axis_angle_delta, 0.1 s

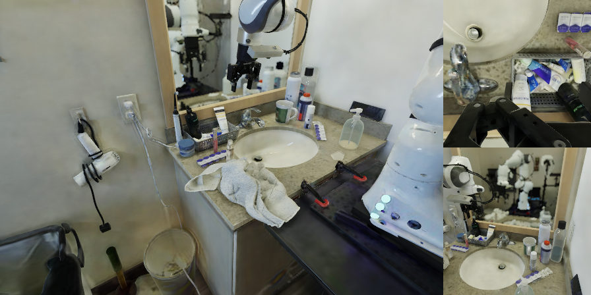R 576 85 262, 14 5 -99, -1 100 5, 75. Camera -99 616 512, 72 -46 -52, -55 -84 -1

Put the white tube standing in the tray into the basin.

position: 4.3 -0.1 -3.2; rotation: -0.93 -0.06 -0.35 1.7; gripper: 7.4
